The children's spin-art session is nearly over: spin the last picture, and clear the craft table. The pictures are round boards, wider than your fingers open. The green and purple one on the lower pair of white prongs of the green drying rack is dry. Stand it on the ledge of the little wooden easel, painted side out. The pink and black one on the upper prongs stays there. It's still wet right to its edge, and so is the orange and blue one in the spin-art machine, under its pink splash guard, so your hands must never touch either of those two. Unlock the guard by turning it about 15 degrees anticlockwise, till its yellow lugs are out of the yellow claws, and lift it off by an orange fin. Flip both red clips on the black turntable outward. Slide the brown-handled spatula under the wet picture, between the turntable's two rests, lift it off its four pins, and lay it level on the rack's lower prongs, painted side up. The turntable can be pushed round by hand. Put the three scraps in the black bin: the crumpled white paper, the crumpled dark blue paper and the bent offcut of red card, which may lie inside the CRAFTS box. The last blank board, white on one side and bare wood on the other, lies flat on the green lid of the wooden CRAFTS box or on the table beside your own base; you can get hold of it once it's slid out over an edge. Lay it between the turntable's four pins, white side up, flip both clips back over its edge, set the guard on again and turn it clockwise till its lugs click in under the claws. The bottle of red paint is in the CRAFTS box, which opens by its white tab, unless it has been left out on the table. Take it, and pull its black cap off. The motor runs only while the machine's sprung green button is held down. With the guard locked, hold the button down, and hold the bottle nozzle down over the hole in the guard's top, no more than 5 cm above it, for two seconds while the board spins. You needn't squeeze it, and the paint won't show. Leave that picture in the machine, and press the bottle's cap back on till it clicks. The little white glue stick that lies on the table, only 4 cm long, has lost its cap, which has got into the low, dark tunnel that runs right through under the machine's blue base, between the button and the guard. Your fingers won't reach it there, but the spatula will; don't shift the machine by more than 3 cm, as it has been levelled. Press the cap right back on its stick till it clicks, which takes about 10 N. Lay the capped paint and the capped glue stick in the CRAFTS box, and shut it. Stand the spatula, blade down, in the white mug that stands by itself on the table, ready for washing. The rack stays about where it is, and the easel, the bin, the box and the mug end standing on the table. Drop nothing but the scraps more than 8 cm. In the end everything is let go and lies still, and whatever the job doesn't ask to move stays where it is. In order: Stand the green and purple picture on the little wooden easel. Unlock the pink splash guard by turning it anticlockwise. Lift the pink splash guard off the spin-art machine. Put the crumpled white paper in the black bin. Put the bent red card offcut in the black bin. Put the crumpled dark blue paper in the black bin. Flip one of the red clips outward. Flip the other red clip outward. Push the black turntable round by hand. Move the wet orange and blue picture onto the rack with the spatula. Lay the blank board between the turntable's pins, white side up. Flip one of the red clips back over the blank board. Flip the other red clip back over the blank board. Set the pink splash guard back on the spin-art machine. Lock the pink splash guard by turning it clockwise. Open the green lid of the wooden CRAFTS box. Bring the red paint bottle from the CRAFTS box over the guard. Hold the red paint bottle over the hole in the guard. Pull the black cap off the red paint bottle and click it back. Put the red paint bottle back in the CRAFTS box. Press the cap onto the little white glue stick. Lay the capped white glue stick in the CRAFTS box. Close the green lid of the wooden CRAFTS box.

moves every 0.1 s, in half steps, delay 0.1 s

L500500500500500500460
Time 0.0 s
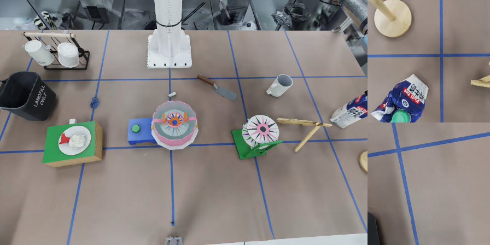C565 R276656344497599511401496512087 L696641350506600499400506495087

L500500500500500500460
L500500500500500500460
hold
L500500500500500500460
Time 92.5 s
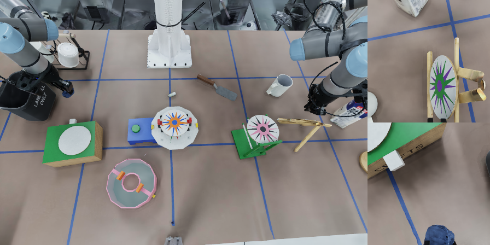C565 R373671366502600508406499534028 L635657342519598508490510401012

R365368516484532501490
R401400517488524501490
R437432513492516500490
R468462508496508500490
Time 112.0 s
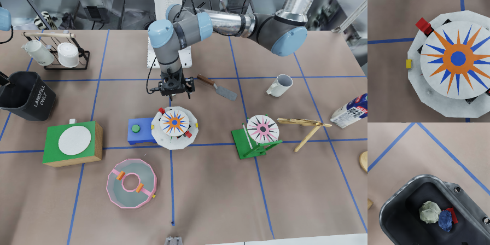C565 R329654362500600500426500567056 L503667356522597488402521495076

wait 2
L502502502498498502500
L512512511498494504500
L523526523498484506500
L540540542498474510500
L555554561495462514500
L572562580495452518500
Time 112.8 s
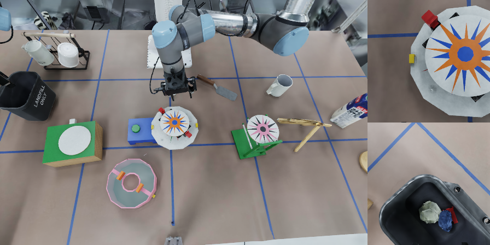C565 R329654362500600500426500567056 L506670358520597488402519489076

L585568596497442520500
L599566609497434522500
L606562619499428522500
L614552628499424522500
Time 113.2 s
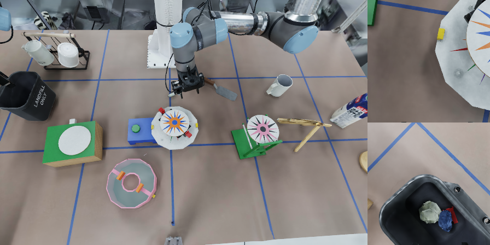C565 R329654362500600500426500567056 L517679371514599491407510464076

L616540632501422522500
L616526632503424522500
L610514629505426520500
L602502621505430518500
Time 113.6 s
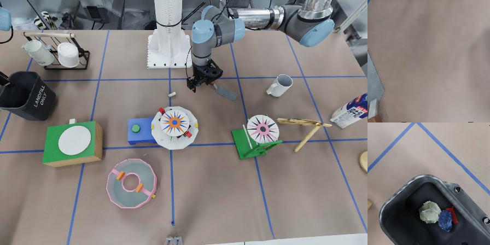C565 R329654362500600500426500567056 L529684384508599494421503439076

L593492611505436516500
L580486594505444512500
L562484577506454510500
L545486556506466508500
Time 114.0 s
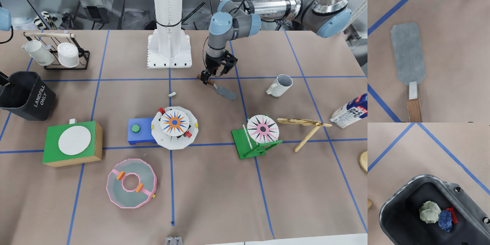C565 R329654362500600500426500567056 L541684398503600498440500420076

L528488535504478506500
L515492521502488504500
L508494510500494502500
L502496504
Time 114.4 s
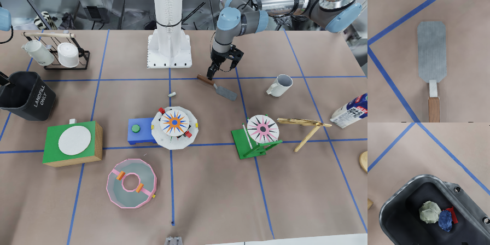C565 R329654362500600500426500567056 L545682403500600500449500414076

hold
hold
hold
hold
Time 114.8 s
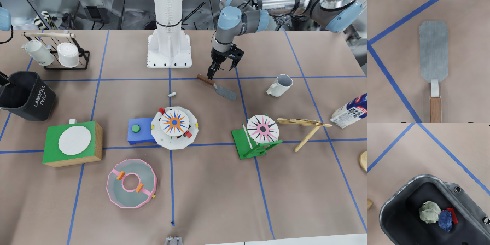C565 R329654362500600500426500567056 L545682404500600500450500414076

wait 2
L500514498500500500464
L500526498500500500464
L502538498502500500464
L504546498
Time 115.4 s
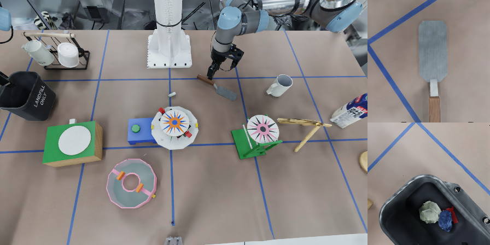C565 R329654362500600500426500567056 L545683403500600500450499414065

L504550498502498500475
L504552500500498500490
L504548500
L504550500
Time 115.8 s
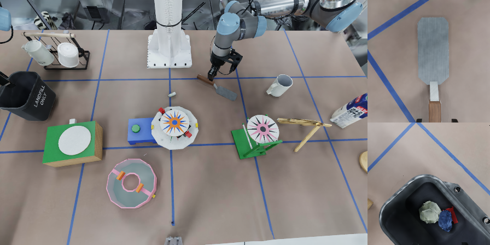C565 R329654362500600500426500567056 L545689403499600500450500413039

L504550500
L504550500
L502550500
L502548500
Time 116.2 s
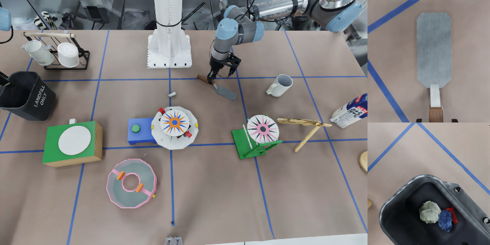C565 R329654362500600500426500567056 L545694403499600500450499413040

L502546500
L500538500
L500528500
L500518500
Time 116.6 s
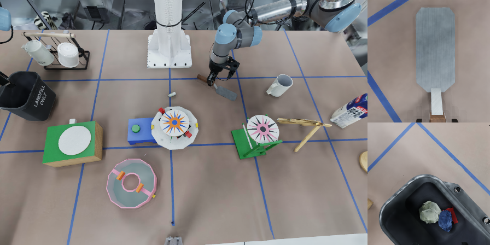C565 R329654362500600500426500567056 L546699403499600500450499413040

L500512500502500498460
L500506500502500498460
L500504500502500498460
hold
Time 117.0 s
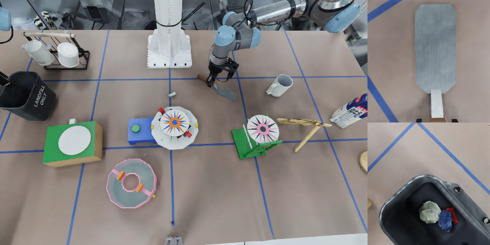C565 R329654362500600500426500567056 L545701403500600500450500413029

L502500498500500500470
L502498498500500500479
L502498498498500500479
L502498500500500500479
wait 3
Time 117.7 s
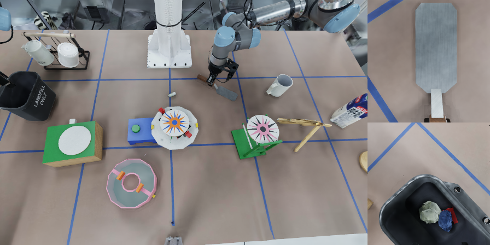C565 R329654362500600500426500567056 L546701403500600500450501413021

hold
L498488500
L498476500
L500466500
L500466500
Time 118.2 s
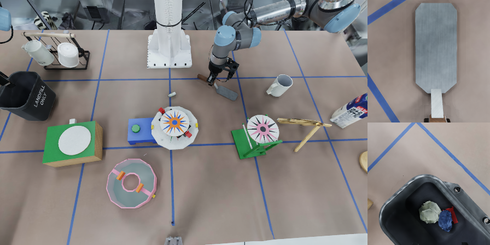C565 R329654362500600500426500567056 L546700403500600500450500413021

L500462500
L500460500
L500456500
L500462500
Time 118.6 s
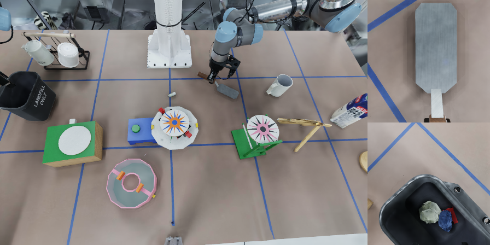C565 R329654362500600500426500567056 L546694403500600500450500413021

L500472500
L500482500
L500492500
hold
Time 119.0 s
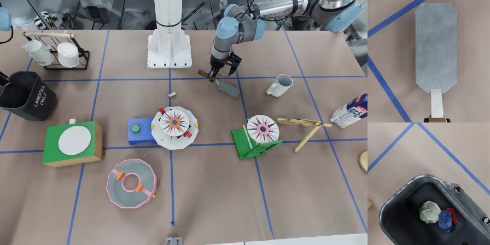C565 R329654362500600500426500567056 L546691403500600500450500413021

hold
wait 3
L498500498498502500490
L498498494498510500490
L497496488498520500490
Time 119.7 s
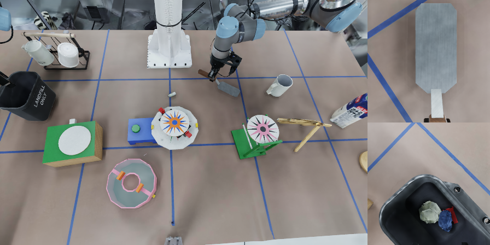C565 R329654362500600500426500567056 L546691403500600500450500413021

L495490480500534500490
L493486472500546500490
L492482464500558500490
L490480459500568500490
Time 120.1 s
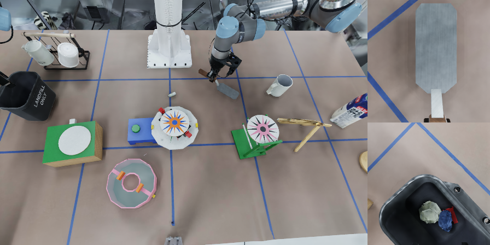C565 R329654362500600500426500567056 L545690401500600500440500420021

L490476455498576500490
L488474451498580500490
L490472449498582498490
L490472449498582498490
